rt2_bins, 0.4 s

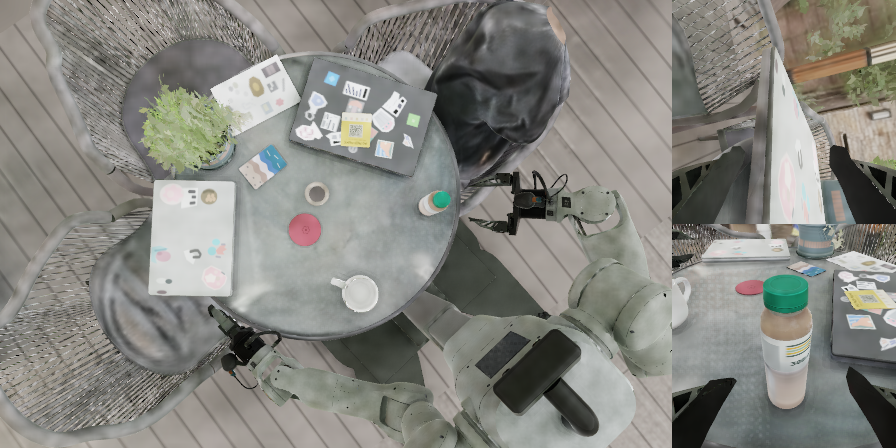R 235 -240 141, 65 60 -47, 67 -74 0, 82. L 475 432 50, 97 11 -21, 23 -24 94, 61. Camera 378 86 1230, 4 -4 -100, -68 -74 0

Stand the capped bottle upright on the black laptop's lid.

0 128 128 128 128 128 128 0 158 152 110 84 150 136 63
